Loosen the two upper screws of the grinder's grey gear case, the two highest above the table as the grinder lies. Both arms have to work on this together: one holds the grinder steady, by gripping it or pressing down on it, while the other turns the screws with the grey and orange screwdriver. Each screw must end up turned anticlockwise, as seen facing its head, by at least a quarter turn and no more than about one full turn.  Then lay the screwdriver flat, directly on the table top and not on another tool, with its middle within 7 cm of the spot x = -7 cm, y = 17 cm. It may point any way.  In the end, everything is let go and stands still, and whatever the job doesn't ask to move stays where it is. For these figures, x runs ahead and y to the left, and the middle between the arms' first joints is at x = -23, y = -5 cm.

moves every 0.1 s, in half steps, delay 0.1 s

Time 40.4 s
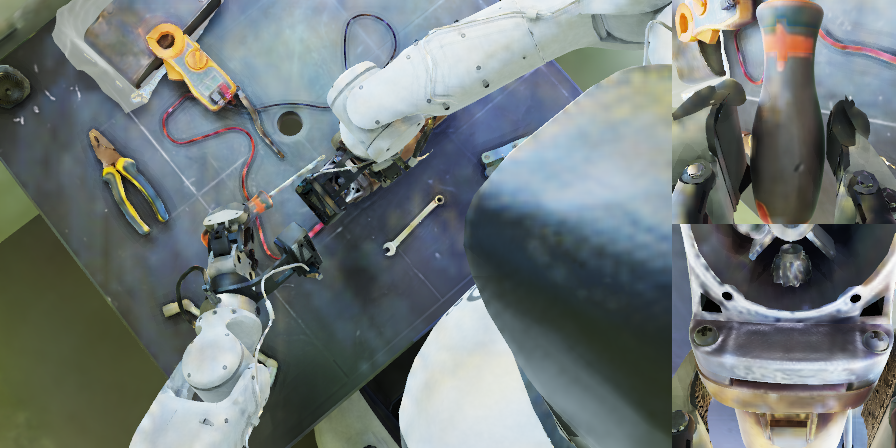C581 R515780321500600500434500576082e583684343 L469765298496551586531582452039e446688183

L520526482518504517490
L516526485519504519490
L518530484515504516490
L518528484511504514490
L515526483503502505490
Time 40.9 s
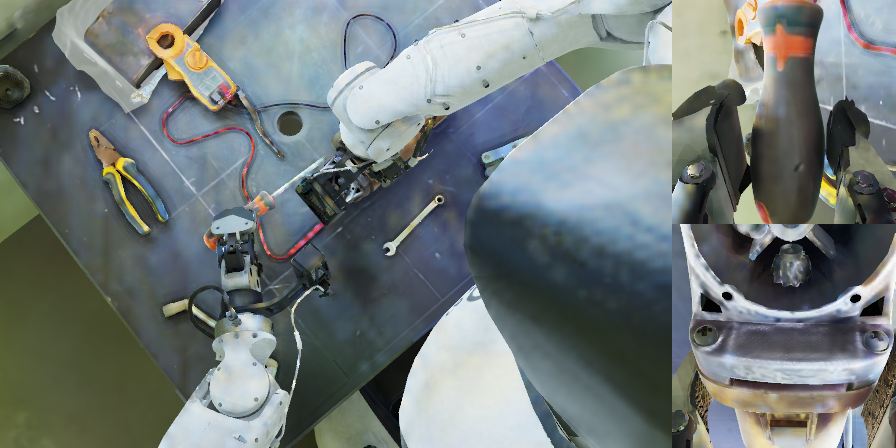C581 R515780321500600500434500576082e583684343 L470766298491530595514595471039e449694184

L514524484
L513520487
L513518487
L513518487
L512518485
L508514490
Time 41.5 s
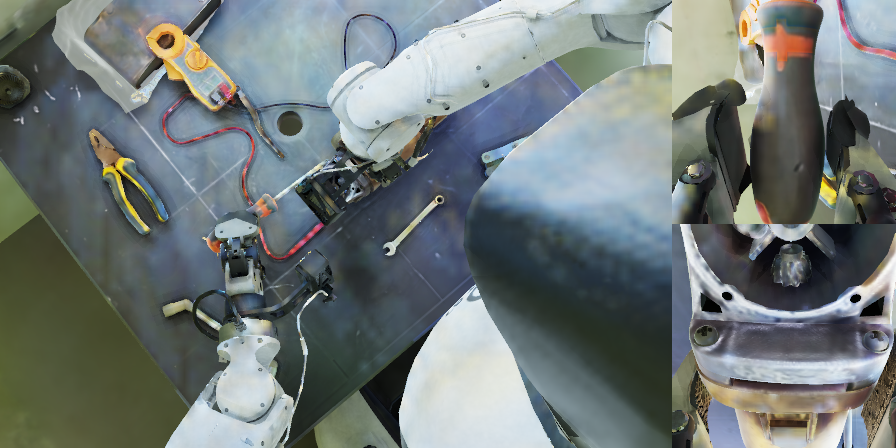C581 R515780321500600500434500576082e583684343 L471767297491529595513595472039e450696184

L506508494
L502504496
hold
hold
hold
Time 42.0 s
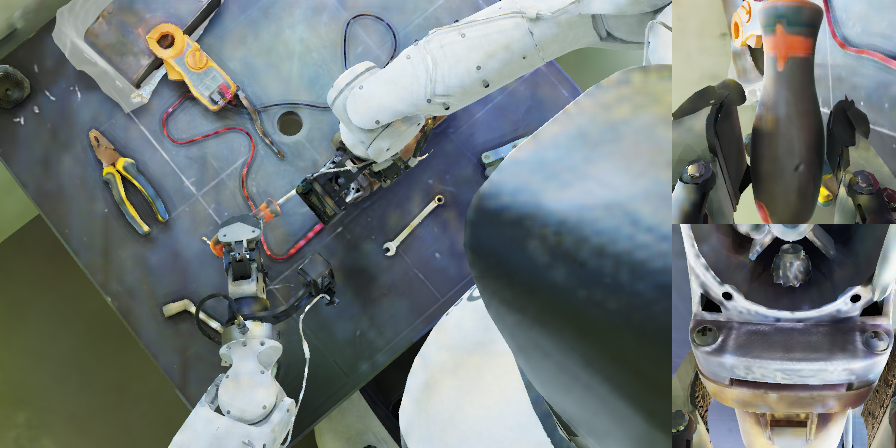C581 R515780321500600500434500576082e583684343 L471769296491530595513595471039e450696184

hold
L502500503502500499490
L505502508504500495490
L505500508
L502498506
L499496506
L500498507
L500498507
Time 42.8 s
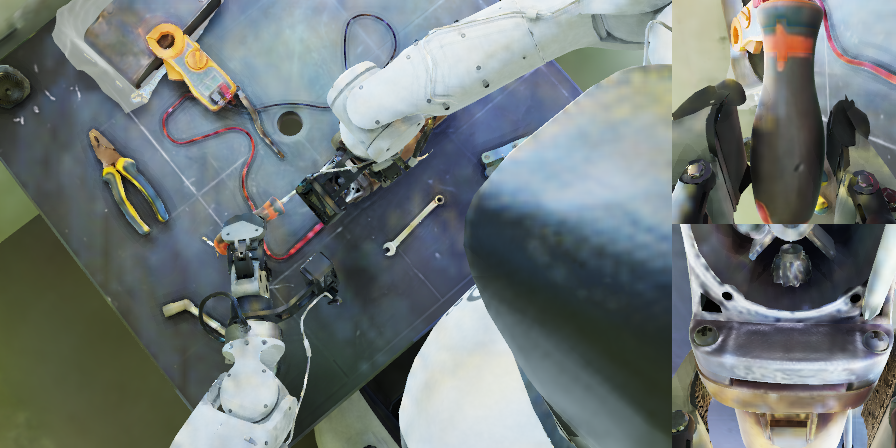C581 R515780321500600500434500576082e583684343 L473769297492529595515595472039e451697184

L499496506
L500496504
L500496504
L500496504
L500496504
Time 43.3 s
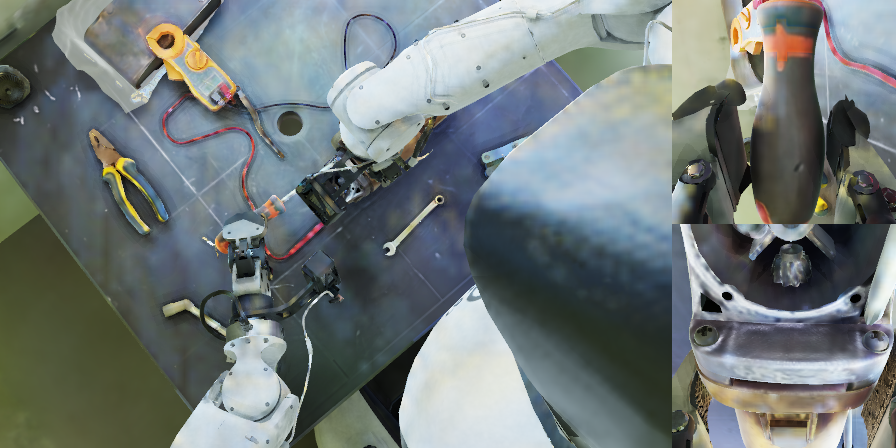C581 R515780321500600500434500576082e583684343 L473769297492529595516595472039e451697185

L502496506
L502498506
L502498506
L500496504
L500496504
L503496505
L503496505
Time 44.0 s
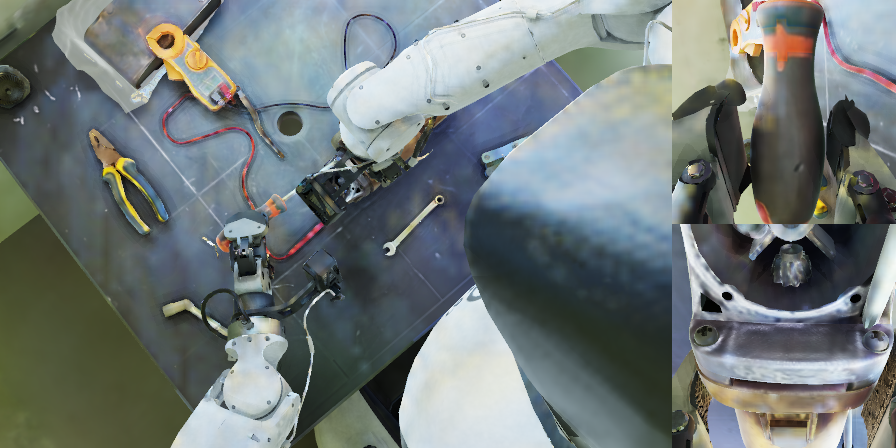C581 R515780321500600500434500576082e583684343 L473770298492530595515595472039e451698185

L503496505
L500500500
hold
hold
hold
hold
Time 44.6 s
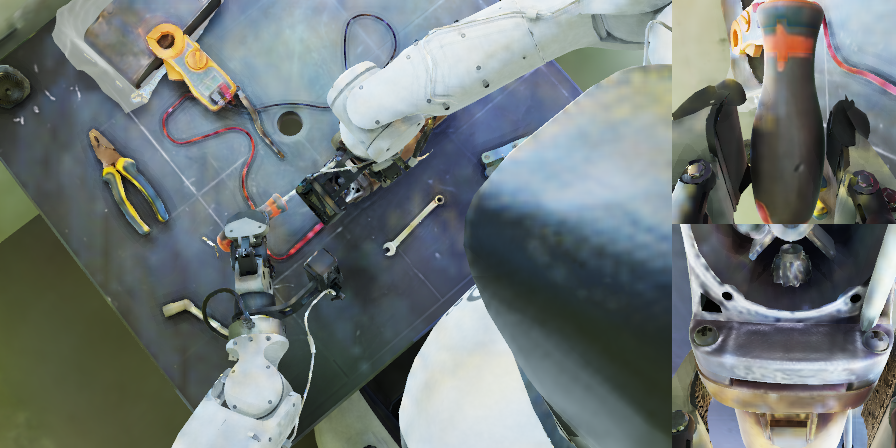C581 R515780321500600500434500576082e583684343 L474770298492529595515595472039e451698185

L496498498
L490498495
L490496495
L491496497
L494498499
L496498500
hold
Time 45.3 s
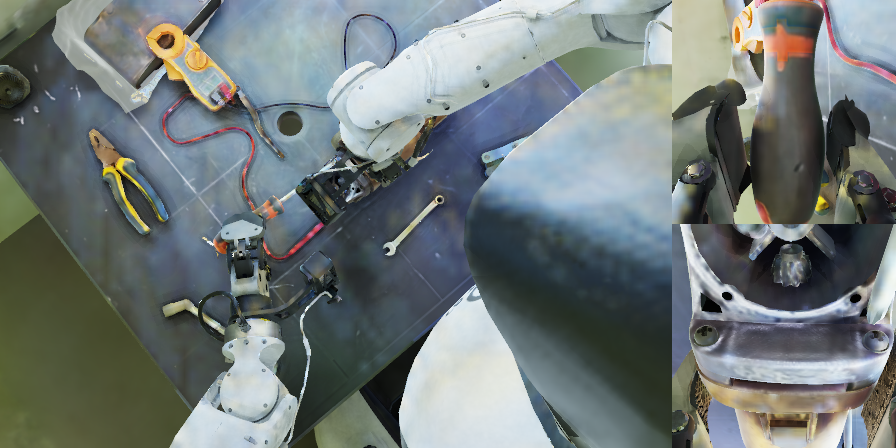C581 R515780321500600500434500576082e583684343 L472769297492529595516595473039e451697184

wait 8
L503500501
L503500501502502499490
L504500502
hold
L504500502
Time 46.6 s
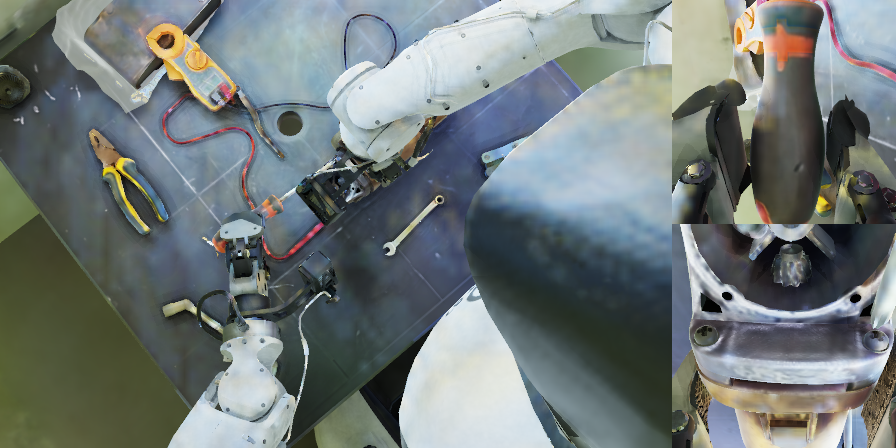C581 R515780321500600500434500576082e583684343 L472769298493528596516595473039e451697184

L504500502
L504500502
L504500502
L504500502
L504500502
L505500504
L500500500
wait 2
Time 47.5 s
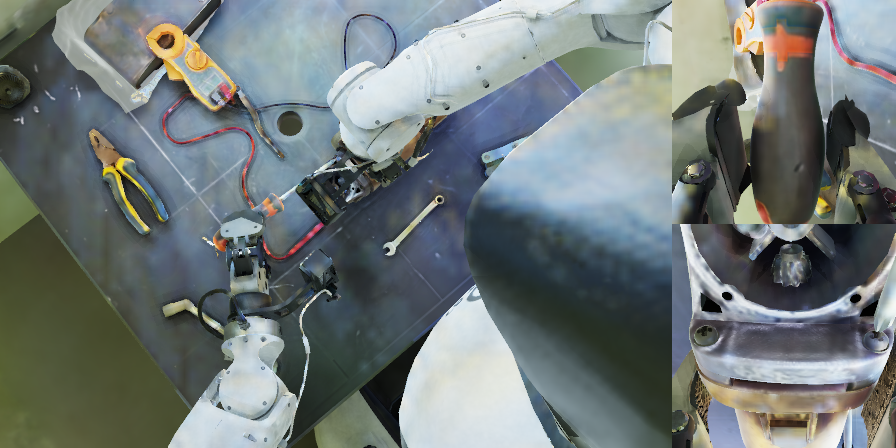C581 R515780321500600500434500576082e583684343 L472769298493528596516595473039e451697185

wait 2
L506500501
L508500502
L508498502498498497490
L508496502494500494490
L508496502492500491490
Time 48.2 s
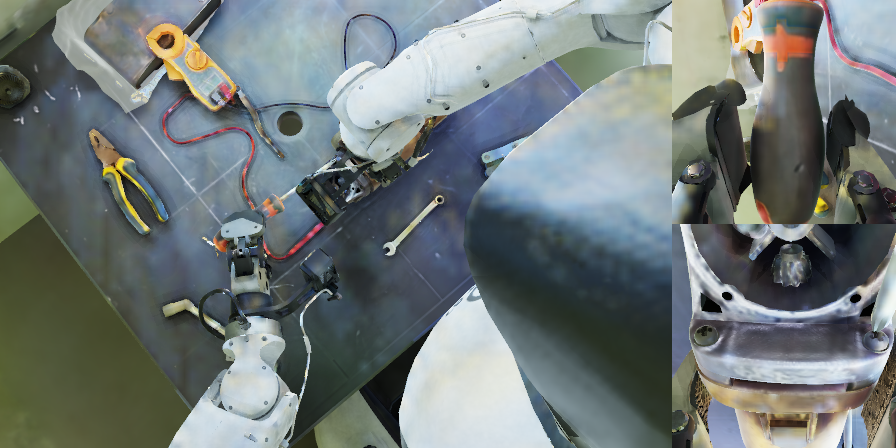C581 R515780321500600500434500576082e583684343 L472769298492530595517594472039e451697185

L507496503489500490490
L507494503489500490490
L508494505489500490490
L508494505491500489490
L508494505491502489490
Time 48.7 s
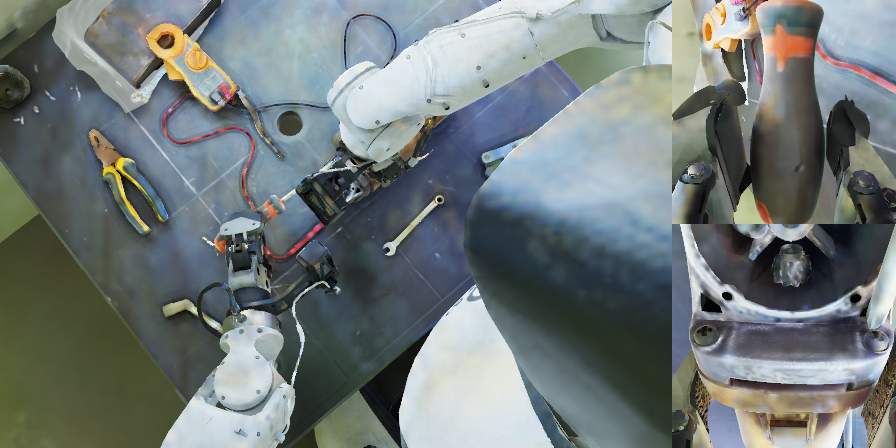C581 R515780321500600500434500576082e583684343 L473770297493541591525589462039e449694184

L506492506488502489490
L506492506488500489490
L508492505491500489490
L506492506491500489490
L506492506491500489490
